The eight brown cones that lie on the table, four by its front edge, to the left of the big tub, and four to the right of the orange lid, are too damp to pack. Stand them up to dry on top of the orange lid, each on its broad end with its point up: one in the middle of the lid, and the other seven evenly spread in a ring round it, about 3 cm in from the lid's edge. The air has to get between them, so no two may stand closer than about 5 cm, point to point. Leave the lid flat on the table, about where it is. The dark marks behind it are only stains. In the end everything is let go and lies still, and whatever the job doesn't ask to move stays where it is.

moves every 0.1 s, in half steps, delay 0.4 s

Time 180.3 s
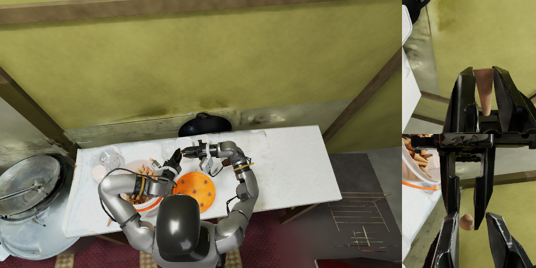C559 R481699351403524501477405522022e545704316 L480703357529515595482404521015e430671310

R500504500501500498495
R502502501500500500495
R501502502498500499495
R500498500500500500495
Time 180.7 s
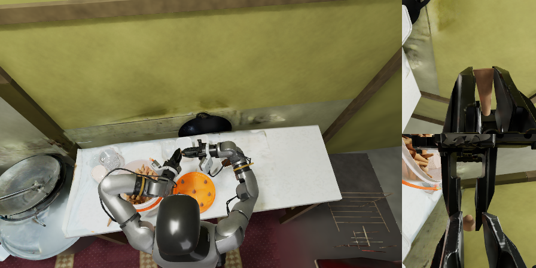C559 R481700351403524501477405522015e545705316 L480703357529515595482404520015e430671310

R500498500500500500495
R500498500500500500495
R500498500500500500495
R500498500500500500508
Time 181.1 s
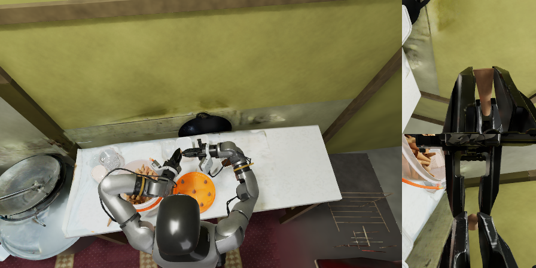C559 R481701351403525502476405522008e545705316 L480703357529515595482404520015e430671310

hold
hold
hold
hold
L500500500500500500516
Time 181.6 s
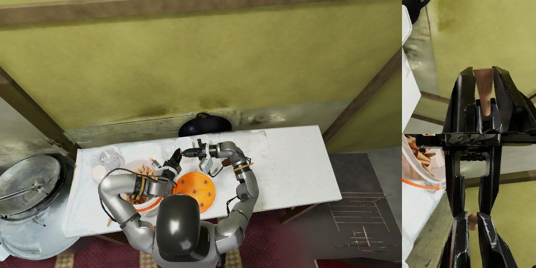C559 R481701351403525502476406522007e545705316 L480703357529515595482404520015e430671310

L500500500500500500516
L500500500500500500510
hold
hold
hold
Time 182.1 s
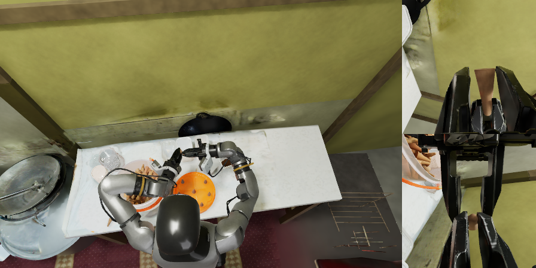C559 R481700351403525502476406522007e545705316 L480703357529515595482404521025e430671310

hold
L492498491
L484498483
L483500480
L484502483
L486504485
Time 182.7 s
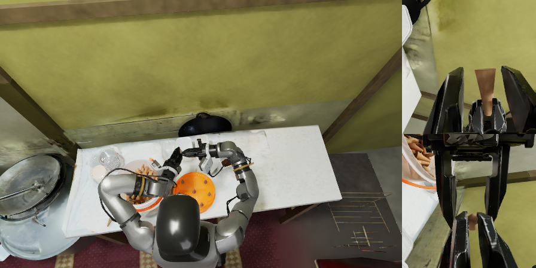C559 R481700351403525502476406522007e545705316 L480703357529515595482404521030e430671309

L486502485
L487502486
L487502486
L488504490
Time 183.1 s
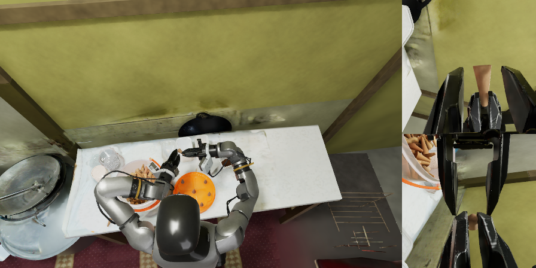C559 R481700351403525502476406522007e545705316 L478702354529515595481404520030e428670307

L493504496
L496502499
hold
hold
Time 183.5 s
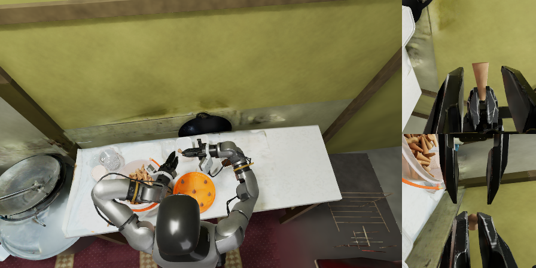C559 R481700351403525502476406522007e545705316 L476702352529514595481404520030e426670305

L498504499
L498504499
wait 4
R499504502496500501500e500502500
R496514505486504498500e500502500
R494528513470508497500e501502498
R492546519454514493500e502502499
R495566524443520489500e503504497
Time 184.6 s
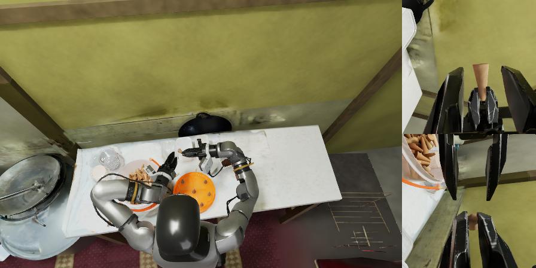C559 R481700351403525502476406522007e545705316 L475702352529514595482404520030e425671305

R498586527431526486500e503504497
R502606521424528482500e503506497
R510622515419532476500e503506497
R521632508416536473500e504506495
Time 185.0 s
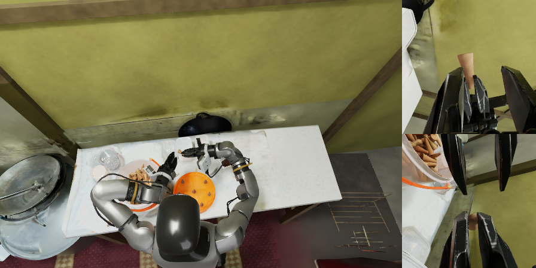C559 R480706353404529503475412541007e545705316 L475702352529515595482404521030e425671305

R534636499417538469500e506506495
R539634487424534469500e504506495
R542624479432532469500e503506497
R543606475442528470500e503506497
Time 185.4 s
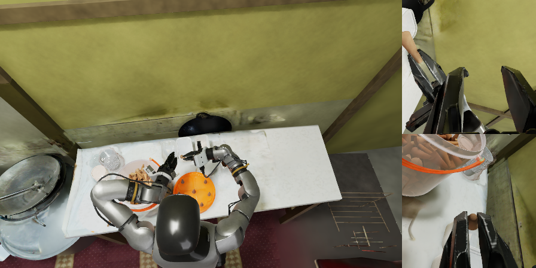C559 R481724357409542504477442578007e546705316 L475702352529515595482404521030e425671305

R540584476455524476500e503504497
R530554482472516483500e503502497
R515528490486508492500e501502498
R506512495494502498500
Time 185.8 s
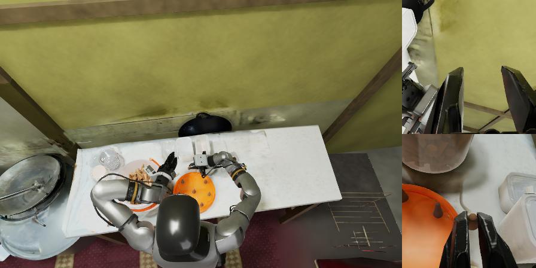C559 R487745354419559499488485598007e547706315 L475702352529515595482404521030e425671305

R501506498
hold
hold
hold
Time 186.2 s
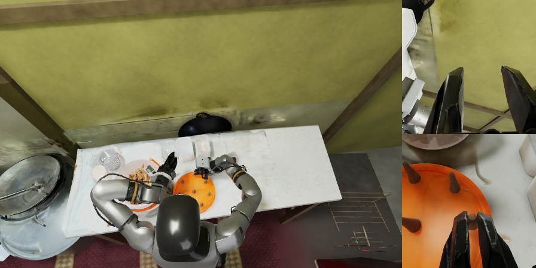C559 R492753352425566496496501600007e547706314 L475702352529515595482404521030e425671305

hold
hold
hold
hold
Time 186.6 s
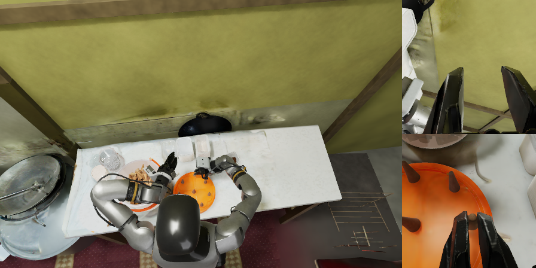C559 R492754352425566497497501600007e547707314 L475702352529515595482404521030e425671305

R498502499
R498504499
R496506501
R496508501
R496510501
R498510499
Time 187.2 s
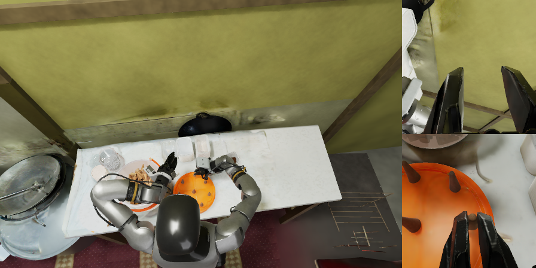C559 R492754352424565496496502600007e547707314 L475702352529515595482404521030e425671305

R498510499
R498510499
R498512499
R498512499
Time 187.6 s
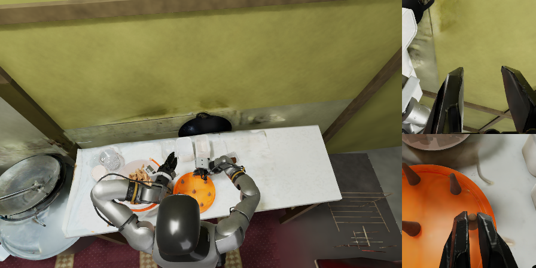C559 R491755351424565496496502600007e546708315 L475702352529515595482404521030e425671305

R500512500
R498512499
R502512501
R504512499
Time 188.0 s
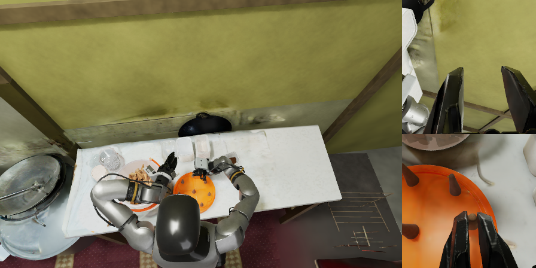C559 R490756351424564496496502600007e545709315 L475702352529515595482404521030e425671305

R506512500
R504512499
R504512499
R506512500
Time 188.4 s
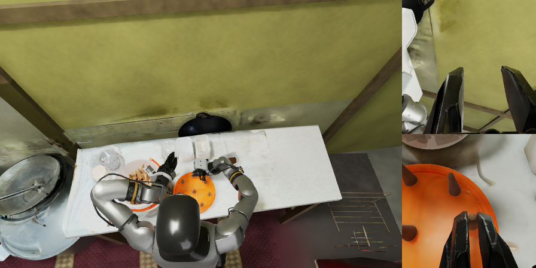C559 R489757352424564496497502600007e544709315 L475702352529515595482404521030e425671305

R507514498
R505512497
R505512497
R507510498
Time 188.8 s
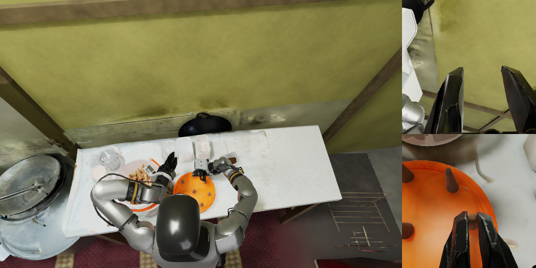C559 R490759352424564497497502600007e544710315 L475702352529515595482404521030e425671305

R507512498
R507512498
R507512498
R507512498
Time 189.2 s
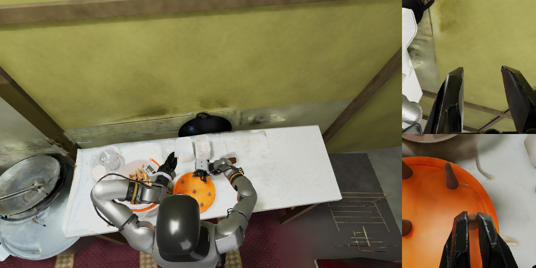C559 R490760352424564497497502600007e544711315 L475702352529515595482404521030e425671305

R507514498
R507514498
R509512498
R509512498
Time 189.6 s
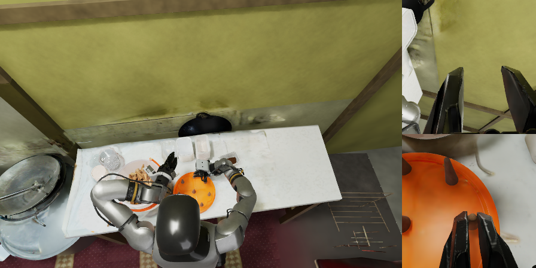C559 R491761352424564497497502600007e543712314 L475702352529515595482404521030e425671305

R509514497
R507514496
R500500500500500500500
hold
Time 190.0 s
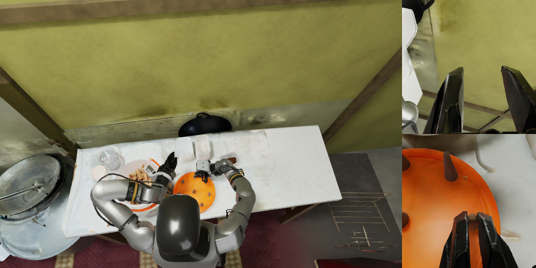C559 R492762352423564497497501600007e542713314 L475702352529515595482404521030e425671305

hold
hold
R502502501501500498524
R502502499501500498524
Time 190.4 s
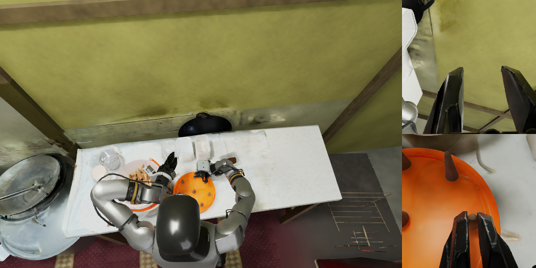C559 R492762352423563496496501600007e542713314 L475702352529515595482404521030e425671305

R502502499500500500514
hold
hold
hold
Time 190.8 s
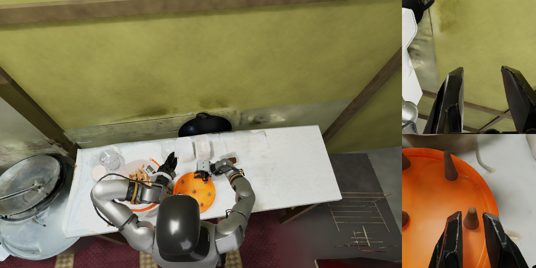C559 R492762352423564497497501600023e542713314 L475702352529515595482404521030e425671305

hold
R500480500
R500460500
R506434500
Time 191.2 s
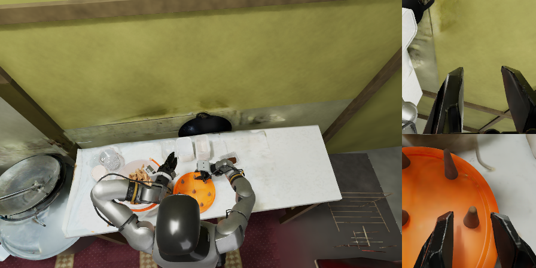C559 R492763352423564497497501600031e543712314 L475702352529515595482404521030e425671305

R512418501
R517412499
R518410497
R507440498
R497470497
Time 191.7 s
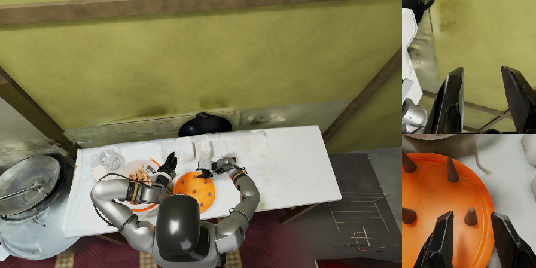C559 R495756352424565497497501600031e547708314 L475702352529515595482404521030e425671305

R494488500
R496488501
R497490503
R497490503
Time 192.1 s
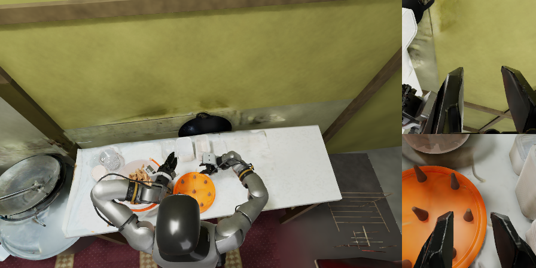C559 R498744353424565497497501600031e552701313 L475702352529515595482404521030e425671305

R497492503
R499494502
hold
hold
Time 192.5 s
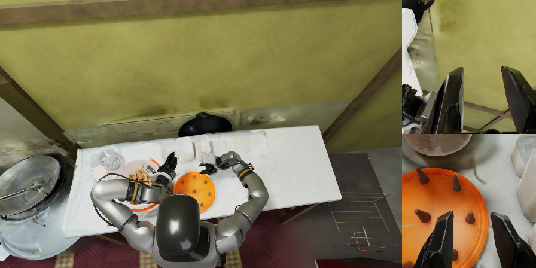C559 R498744352423564497497502600031e552701313 L475702352529515595482404521030e425671305

hold
hold
L494498505501496496500e498502499
L480496517497488489500e491504495
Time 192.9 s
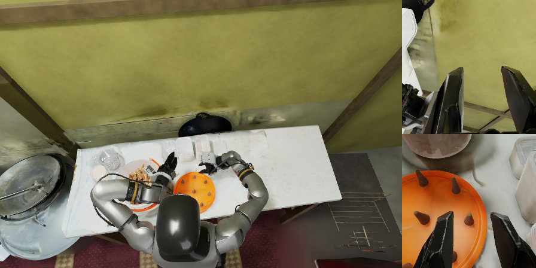C559 R497743352423564497497501600031e552701313 L475702352529515595482404521030e425671305

L460492536494476479500e483508487
L434486553489464467500e473514479
L412480564488456455500e467518471
L387470571492450443500e461520461
L364464570497446434500e461522457
L338458562503442428500e462526451
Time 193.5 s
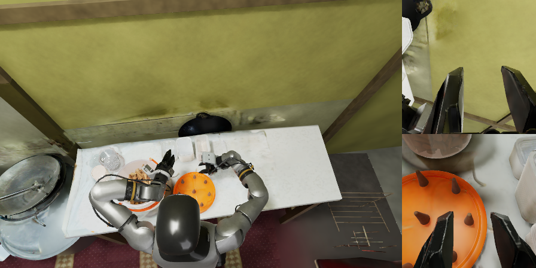C559 R498743352423564497497501600031e552701313 L470702355521515597473406521030e423672303

L314450549510440424500e465526444
L293440529520440425500e470524439
L279434501532442428500e475522436
L269428471542442435500e480522434
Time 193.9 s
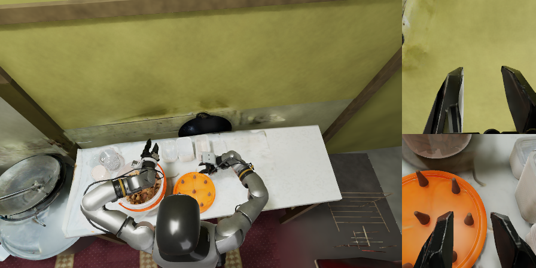C559 R498743353423564497497501600031e552701313 L448699367493519598438422511030e416676296

L271426441549444446500e486518435
L281424414552448457500e493516439
L302426393551452469500e496514443
L330434383548456479500e500510450
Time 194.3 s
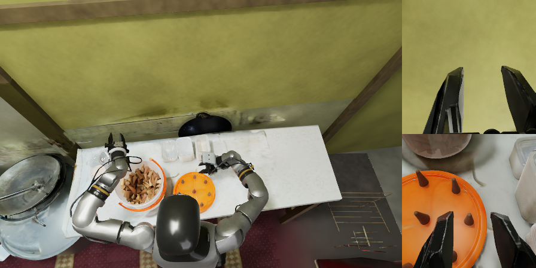C559 R498743353423564497497501600031e552701313 L409691370463519591414457474030e411681285

L366444389541464487500e502508459
L404450409533474493500e503504470
L443462439524484497500e503502482
L476476470513492500500e503500490
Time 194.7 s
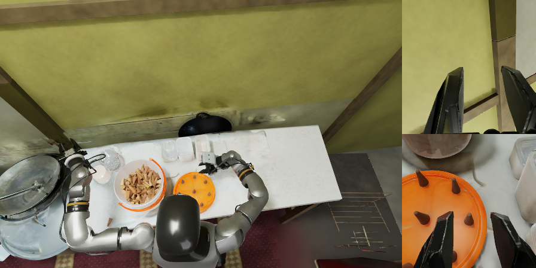C559 R498743353423564497497501600031e552701313 L373682356439509579421487441030e409683274

L494484492508498500500
L501488498
L501488498
L502490501
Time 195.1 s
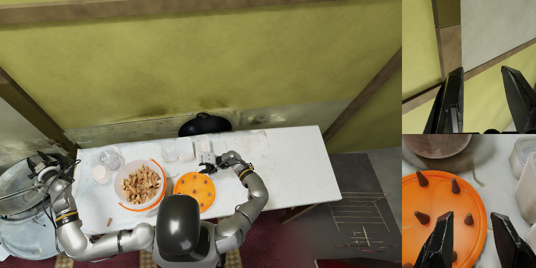C559 R498743353423564497497501600031e552701313 L353675338425499566434503425030e409685268

L502490501
L500494500
L500496500
hold
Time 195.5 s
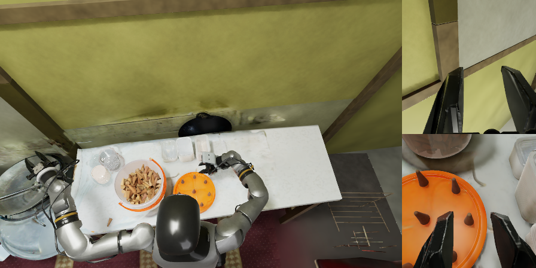C559 R498743353423564497497501600031e552701313 L352675338424498565435504424030e410685268

hold
L506512508494506500500e500500500
L521552527472516502500e499498502
L545616547444530504500e501496504
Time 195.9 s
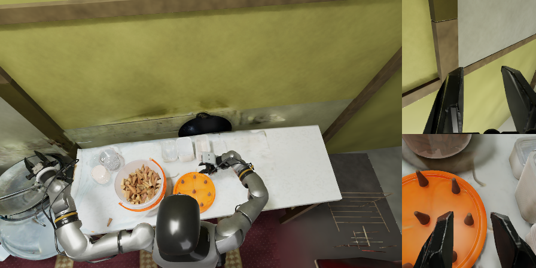C559 R498743353423564497497501600031e552701313 L352674338424497565435505425030e410685268

L571688550414546502500e500494506
L595746530396558492500e500494508
L609782476382562482500e500496508
L573692463421540485500e499498504
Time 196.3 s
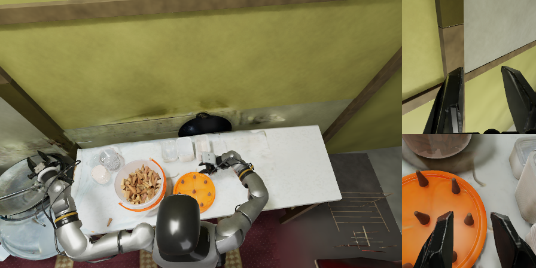C559 R498743353423564497497501600031e552701313 L354679340428503570430499428030e410684268

L578690419419538478500e499500504
L594706367406540466500e498500506
L572660384424528473500e499500504
L572630363427522470500e499500502
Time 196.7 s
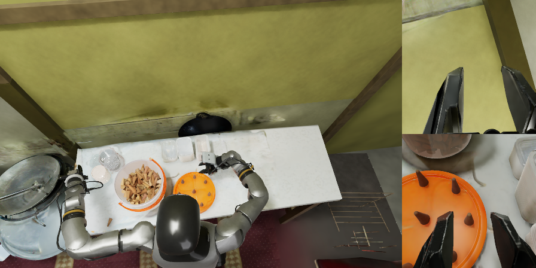C559 R498743353423564497497501600031e552701313 L368716345452546575412472462030e410683270

L579616338424520467500e499500502
L581608319421518464500e499500502
L555562370445512475500e500500500
L525528428470504487500e500500500
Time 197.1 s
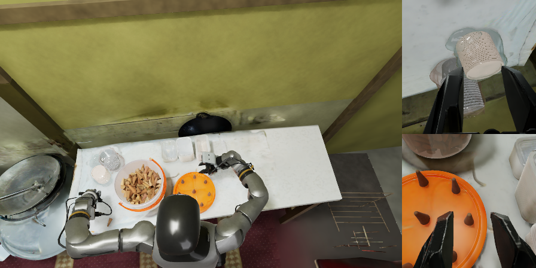C559 R498743353423564497497501600031e552701313 L384750326480586548402478498030e409683271

L507512462487500496500
L501506475492498500500
L499504481494498500500
L499504481494498500500
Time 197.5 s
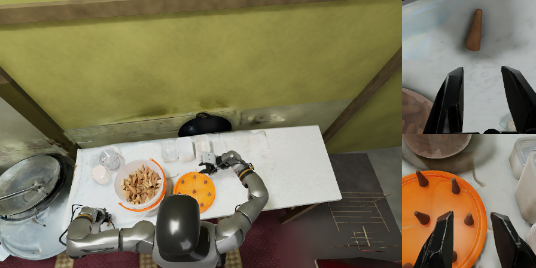C559 R498743353423564497497501600031e552701313 L396765304500599515401498513030e409683271

L499504483
L498504485
L498502487
L498502493
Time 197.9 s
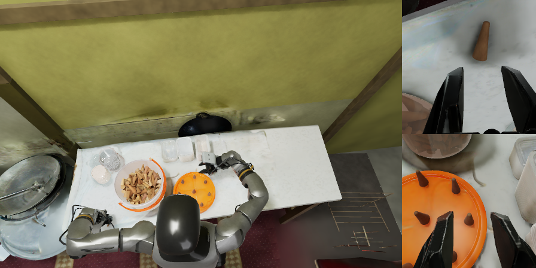C559 R498743353423564497497501600031e552701313 L397765302501599512401500513030e409683271

hold
hold
hold
hold
